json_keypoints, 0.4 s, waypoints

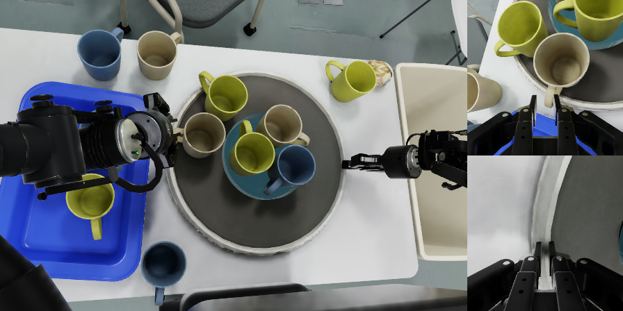R 329 -302 37, 11 40 -91, 5 91 41, 11. L 361 150 156, 35 -36 -87, -93 -26 -26, 25. Camera 149 207 874, 21 -24 -95, 0 -97 24
{"right": {"points": [315.9, -349.5, 146.4, 328.7, -315.6, 31.0, 330.3, -287.4, 43.6]}, "left": {"points": [318.9, 192.9, 259.9, 339.9, 144.1, 150.0, 381.3, 155.9, 161.8]}}

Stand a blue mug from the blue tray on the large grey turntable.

{"right": {"points": [274.6, -342.6, 146.1, 273.4, -306.2, 30.9, 281.0, -280.3, 42.7]}, "left": {"points": [334.1, 210.0, 268.1, 347.6, 187.7, 148.8, 390.3, 181.7, 163.5]}}
